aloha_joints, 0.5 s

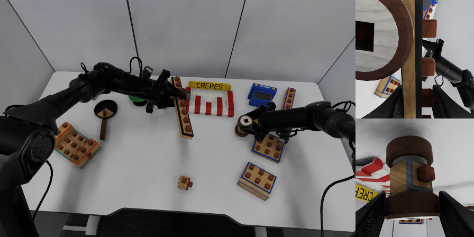R joints -7 115 -70 60 49 65, 430 -214 88, 33 61 -72, -90 42 -5, 51. L joints -14 117 -90 -72 63 3, 422 17 206, 10 -90 -43, 26 -39 88, 27. Camera 20 -8 695, 56 4 -83, 7 -100 0
[-0.243, 2.047, -1.576, -1.251, 1.100, 0.052, 0.27, -0.122, 2.001, -1.214, 1.048, 0.852, 1.133, 0.52]

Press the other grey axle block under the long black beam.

[-0.239, 2.051, -1.561, -1.249, 1.099, 0.079, 0.00, -0.055, 1.923, -1.208, 0.854, 0.667, 1.050, 0.11]
